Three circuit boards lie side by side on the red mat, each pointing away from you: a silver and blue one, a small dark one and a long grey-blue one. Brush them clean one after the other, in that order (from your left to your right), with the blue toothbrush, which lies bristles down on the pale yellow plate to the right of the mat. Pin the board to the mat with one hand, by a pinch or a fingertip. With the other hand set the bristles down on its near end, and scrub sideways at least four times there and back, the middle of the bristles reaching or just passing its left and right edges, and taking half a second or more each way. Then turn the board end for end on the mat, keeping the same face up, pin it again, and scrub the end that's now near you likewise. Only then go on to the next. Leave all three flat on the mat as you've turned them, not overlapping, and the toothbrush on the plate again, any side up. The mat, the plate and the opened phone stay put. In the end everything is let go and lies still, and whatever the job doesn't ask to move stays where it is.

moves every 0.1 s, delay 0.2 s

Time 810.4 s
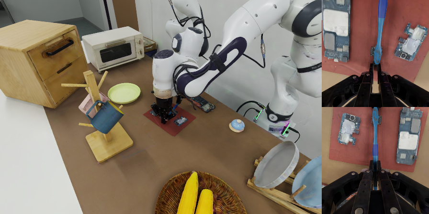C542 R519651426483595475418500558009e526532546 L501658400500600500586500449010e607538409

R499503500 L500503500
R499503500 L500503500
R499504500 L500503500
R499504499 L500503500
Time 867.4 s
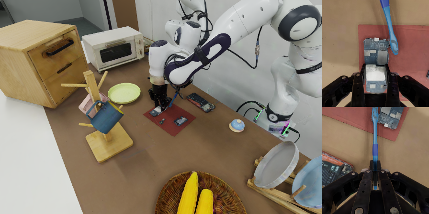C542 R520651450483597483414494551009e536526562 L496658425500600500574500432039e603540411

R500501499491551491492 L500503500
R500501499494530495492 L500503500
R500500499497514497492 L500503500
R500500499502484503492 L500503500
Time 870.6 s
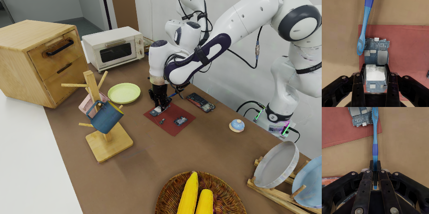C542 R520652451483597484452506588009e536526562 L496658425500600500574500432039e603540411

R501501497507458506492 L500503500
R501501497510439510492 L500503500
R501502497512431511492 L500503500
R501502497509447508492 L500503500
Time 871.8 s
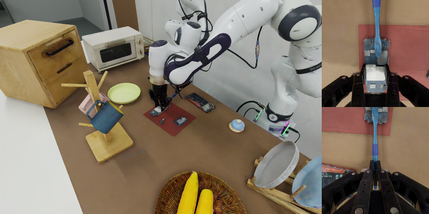C542 R520651451482597484436501577009e536526562 L496658425500600500574500432039e603540411

R501502497497514497492 L500503500
R501502497502484502492 L500503500
R501502497507458506492 L500503500
R501503497510439509492 L500503500
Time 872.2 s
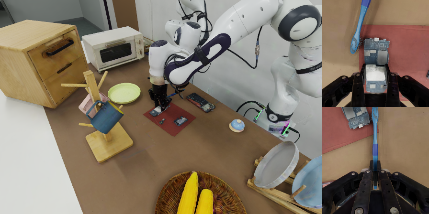C542 R520652451482597484453506588009e536526562 L496658425500600500574500432039e603540411

R501503497512432511492 L500503500
R501503496509447508492 L500503500
R501503496506467504492 L500503500
R501503496503483502492 L500503500
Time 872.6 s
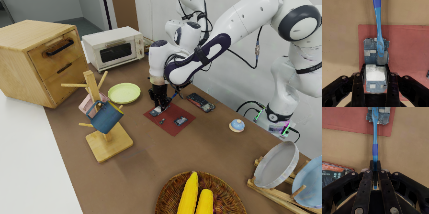C542 R520652451482597484416494554009e536526562 L496658425500600500574500432039e603540411

R501503496497513496492 L500503500
R501503496493539492492 L500503500
R501503496490554489492 L500503500
R501503496489560488492 L500503500
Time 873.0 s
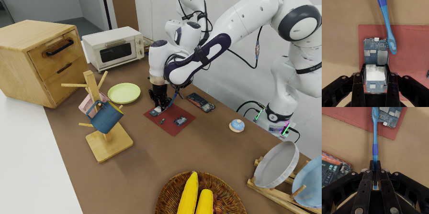C542 R519651451482597484412491546009e536526562 L496658425500600500574500432039e603540411

R501504496492543491492 L500503500
R501504496495524495492 L500503500
R502503496497511497492 L500503500
R502503496498505498492 L500503500
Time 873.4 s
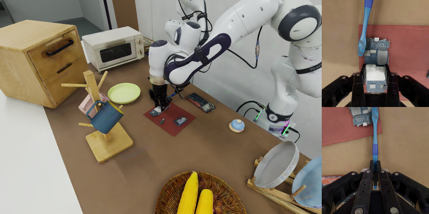C542 R519652451482597484445504584009e536526562 L496658425500600500574500432039e603540411

R501503497 L500503500
R501503497 L500503500
R501503497 L500503500
R502503497 L500503500
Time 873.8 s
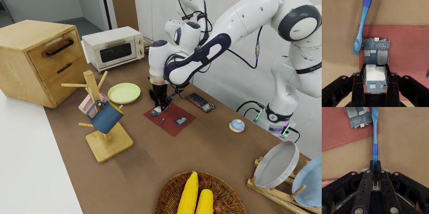C542 R519652450482597483451506587009e536526562 L496658425500600500574500432039e603540411

R502502498 L500503500
R501502498 L500503500
L500503500
L500503500
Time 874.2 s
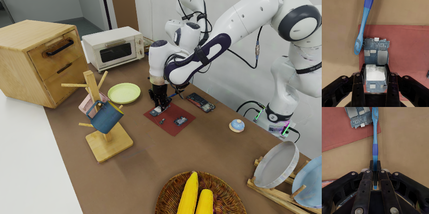C542 R520652450483597483452507587009e536527562 L496658425500600500574500432039e603540411

L500503500
L500503500
R502494500 L500501500500500500514
R503488501 L500499500
R501481503 L500497500500500500508
R498476507 L500496500
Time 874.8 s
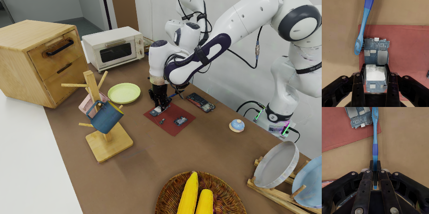C542 R520652450483597482452507587009e536526562 L496658425500600500574500432044e603540411

R483473511502498502492 L499490500
R469472515502497503492 L501486499
R462474515502497503492 L501483499
R455480515501496503492 L501478499
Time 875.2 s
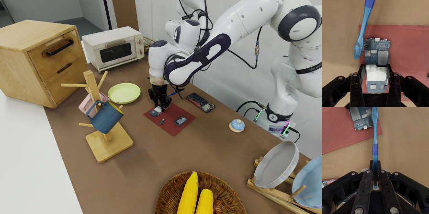C542 R518648449483597482452508587009e537526564 L496658425500600501574501432047e602540411

R454485515501496503492 L503473499
R457488515501495503492 L505471499
R456491514501495503492 L510460496
R455492513501495503492 L514451493
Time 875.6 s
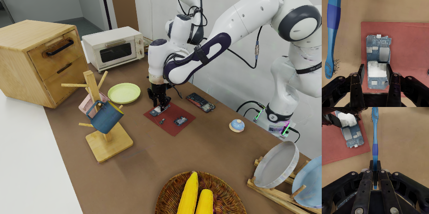C542 R504643452481596482450506586009e536526567 L494656424498600500574501433047e603539411

R457493511500495504492 L516447491
R455495509500494504492 L521445487500500498500
R454496508500494504492 L524446484501499498500
R455498507500494504492 L526451483
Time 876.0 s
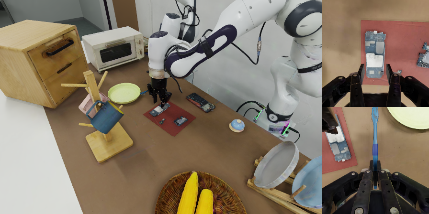C542 R492642454479596482448505585009e535526568 L495647422499600500575501434047e607537412

R453501505500494504492 L529454480501498499500
R452503504500494505492 L532456479501496499500
R454504502500494505492 L533461480500496499500
R453506502500494504492 L536462478500496499500
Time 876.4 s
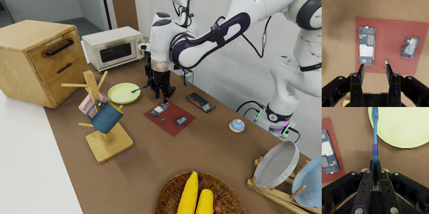C542 R479642457477595480445504583009e532526567 L499635415499600500577501436047e614533413

R452507501500493504492 L538463476500496498500
R454507501501494504492 L538466476501496498500
R459510501501494504492 L539466475501495499500
R463512500501494504492 L539467474501495499500
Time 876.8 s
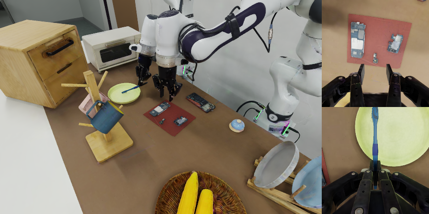C542 R464645458475594479442503581009e527527563 L506625405499600499581500442047e622529415

R469512499501494504492 L538470477501495499500
R477510499501495503492 L536472480501496500500
R484508499501496502492 L533476485501496500500
R489505499500497502492 L530479489502497500500
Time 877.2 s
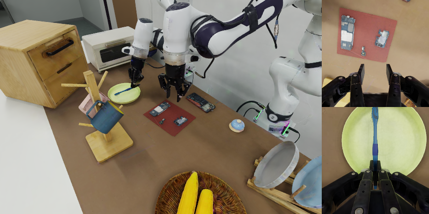C542 R455649458473594478439501580009e523528559 L512618396500600499585500448047e628527417

R492503499500497502492 L526483494502498499500
R493504500501497502492 L524485496502498499500
R494506501501498502492 L521486498502497499500
R494505501501498502492 L519488501
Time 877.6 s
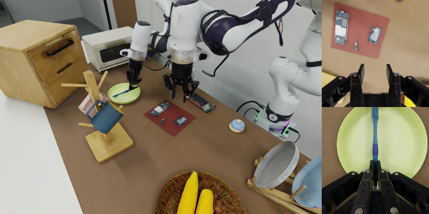C542 R454652458474594478439502579009e520529557 L517615390500600498588499452047e632526418

R495506501 L516489504
R495506500 L515490507
R495505500 L514491508
R495504500 L513491508
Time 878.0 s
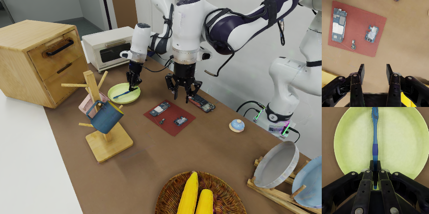C542 R453654458473594478438501578009e519529556 L518614389500600499589499454047e633526419

R496503501 L513491508
R496503501 L511492506
R496503501 L508494504
R496503502 L505497502
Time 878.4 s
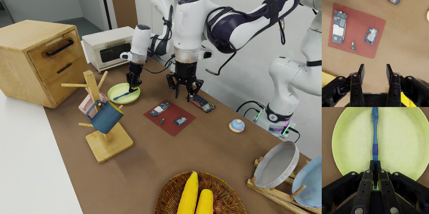C542 R453655458473594478438501578009e518530555 L520613390501600500589499454047e634525420

R497503502
R497503502 L499502500
R497503502 L497502500
R497503502 L497502500
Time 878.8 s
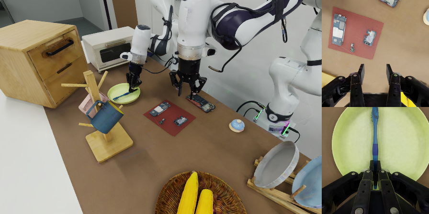C542 R453655458473594478438501578009e518530555 L522611391500600500589500454047e636525421

R497503502 L496501500
R499502502 L496501500
R500502501 L496501500
R501502500 L496501500
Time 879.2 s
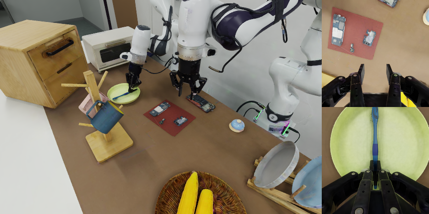C542 R452656458472593478437500578009e518530555 L523611391501600500588500453047e636525421

R501501500 L496500499
R502501500 L496499499
R502501500 L496499499
L497498499
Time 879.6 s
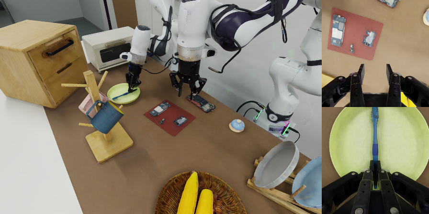C542 R452656458472593478437500578009e518530555 L522612391501600500588499453047e636525421

L497499499
hold
hold
hold
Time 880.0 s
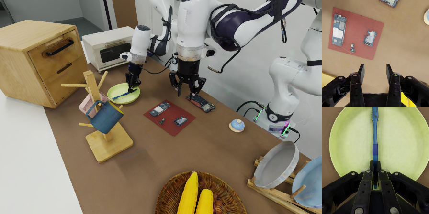C542 R452656458472593478438500578009e518530555 L522612391501600500588500453047e636525421

hold
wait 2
R501500501500500500528
R501500501500500500528
R501499501500500500528
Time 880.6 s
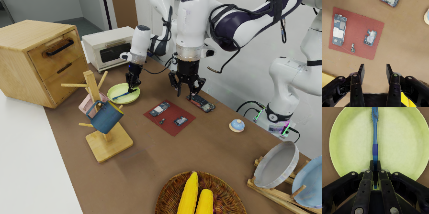C542 R452656458472593478438500578009e518530555 L521612391501600501588500453047e635525421

R500496500500500500515
R498485502
R497477502
R497455505
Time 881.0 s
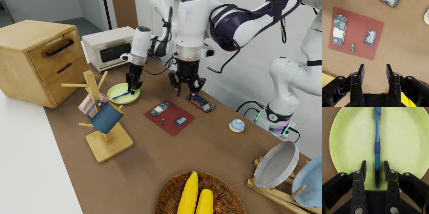C542 R453657458473594478437500578037e518530555 L521612391501600501588500453047e635525421

R498434508
R498418514
R500411520
R502432518499497501500
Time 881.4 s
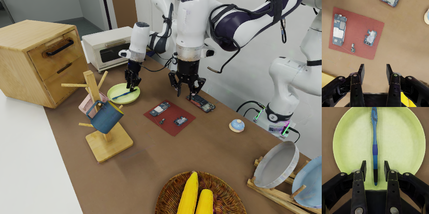C542 R452650458473594479439500579037e521529558 L521612391500600501588500453047e635525421

R502442520499497501500
R501450521
R500460520
R500465517
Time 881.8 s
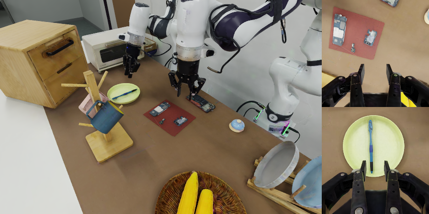C542 R451629463472594479439499579037e530526569 L521612391500600501588500453047e635525421

R501474512
R502482508
R502487506
R501489505
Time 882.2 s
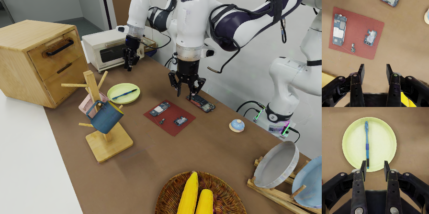C542 R451623466472594480439499579037e533525573 L521612390500600500588500453047e635525421

R501491505
R500493504
R500497504
R500500503
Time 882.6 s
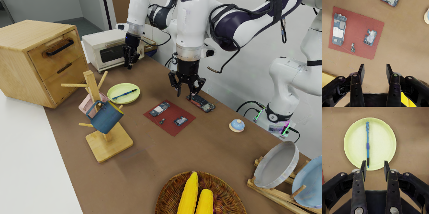C542 R451621466472594478437500578036e534525574 L521612390500600500588500453047e635525421

hold
hold
hold
R500500498
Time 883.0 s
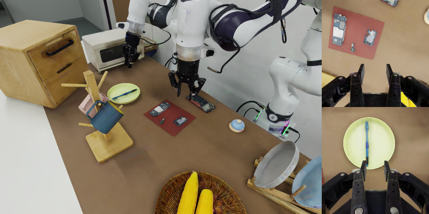C542 R451621468472594478437500578036e535525575 L521612390500600500588500453047e635525421

R500500498
R500500498
R500500498
R500500498
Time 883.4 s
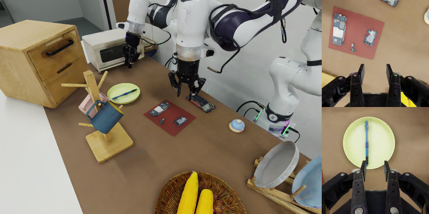C542 R451621468472594478437500578036e535525575 L521612390500600500588500453047e635525421

R499500498
R499500498
R499500498
R499500498
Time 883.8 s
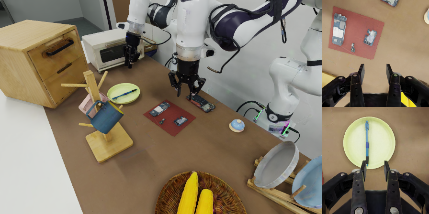C542 R452621468472594478437500578036e535525575 L521612390500600500588500453047e635525421

R499500498
R499500498
hold
hold
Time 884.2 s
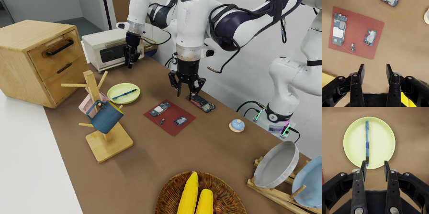C542 R452621467472594478437500578036e535525575 L521612390500600500588500453047e635525421

done
